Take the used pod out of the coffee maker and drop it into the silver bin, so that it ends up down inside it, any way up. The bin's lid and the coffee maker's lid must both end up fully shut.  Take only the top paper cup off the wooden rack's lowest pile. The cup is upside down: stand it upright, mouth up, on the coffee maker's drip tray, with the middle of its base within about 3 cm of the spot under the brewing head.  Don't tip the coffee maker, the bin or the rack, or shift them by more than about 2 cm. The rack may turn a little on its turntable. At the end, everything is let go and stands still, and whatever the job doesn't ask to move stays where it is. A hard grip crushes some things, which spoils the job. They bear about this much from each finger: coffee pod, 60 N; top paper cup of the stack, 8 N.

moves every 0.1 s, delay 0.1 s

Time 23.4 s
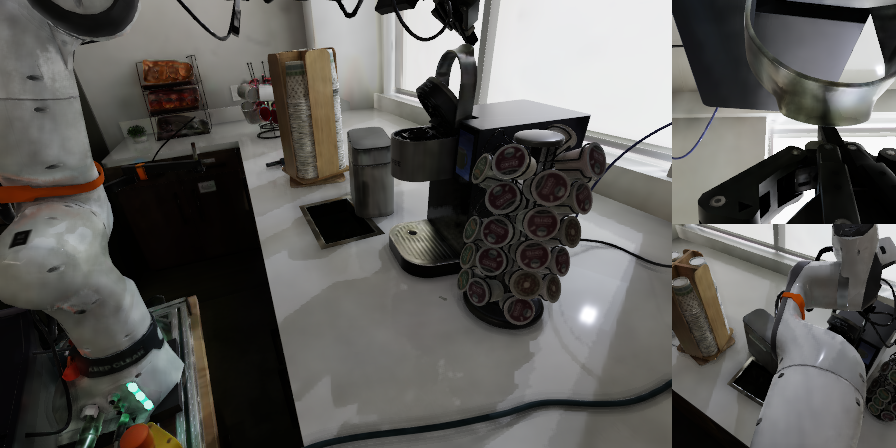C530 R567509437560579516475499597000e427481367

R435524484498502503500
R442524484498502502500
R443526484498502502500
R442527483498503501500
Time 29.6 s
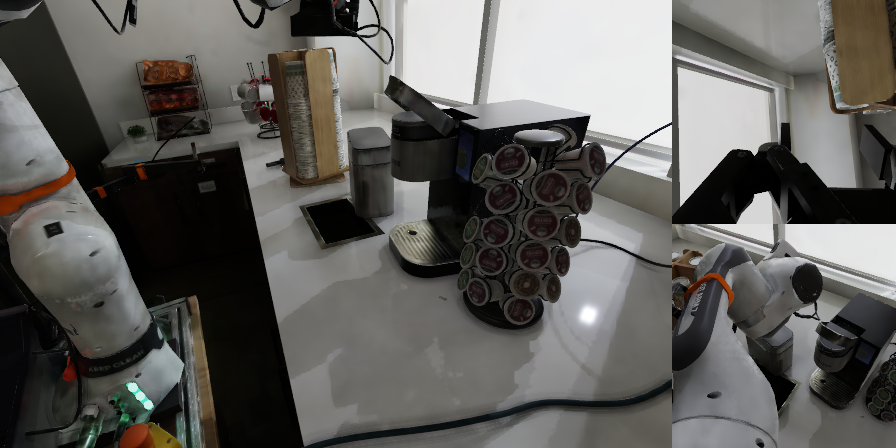C530 R500496499515543589402491520055e406474362

R485493538515498491500e506503514
R486497535515500492500e505503515
R486501533514501493500e505503515
R487505530512503493500e505504514
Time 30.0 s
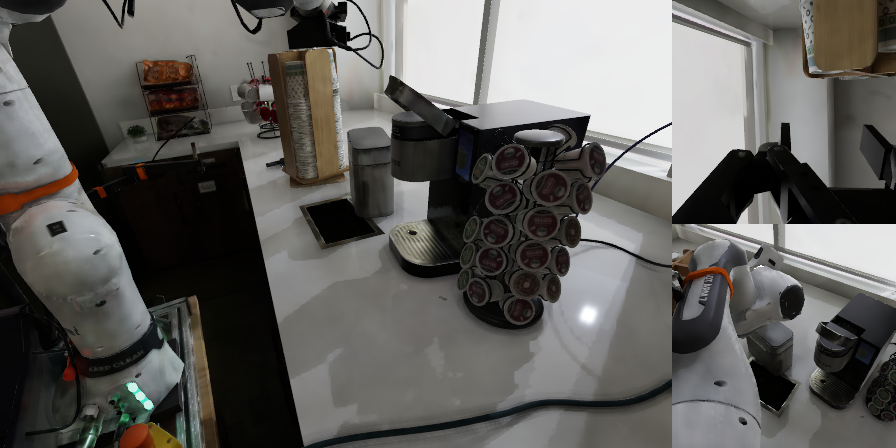C530 R493492511510525596401495512055e407475365

R488510527510505494500e505504514
R487514525508506495500e504504514
R485518524506507496500e504504514
R484522522504507497500e504504514
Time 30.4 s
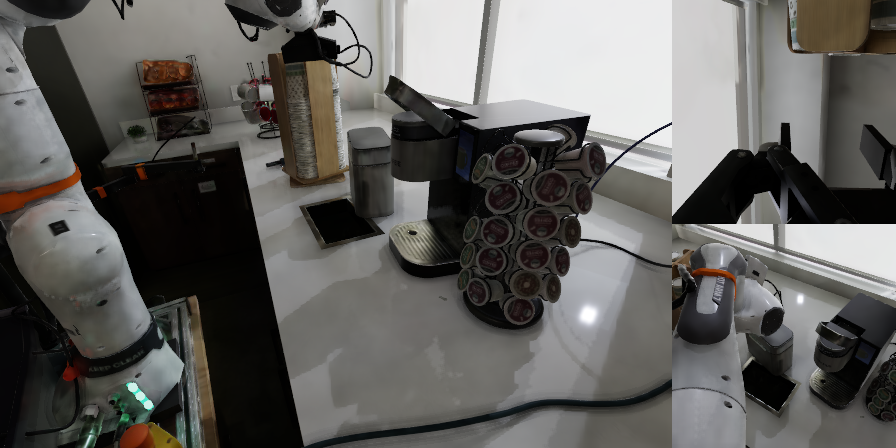C530 R486492520511510599401498512055e408476369

R483526520502508497500e504504513
R482529518500508498500e503504513
R481531516498507499500e503504512
R479532515496507499500e503504511
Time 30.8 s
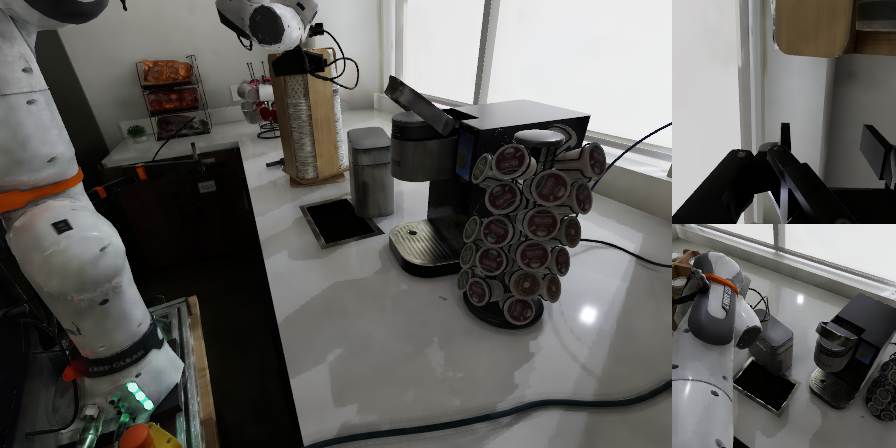C530 R478497527516503599401500516055e409477372

R478533513495506500500e503504511
R478533512494506500500e503504510
R478533510493505501500e502503509
R480532507492504501500e502503508
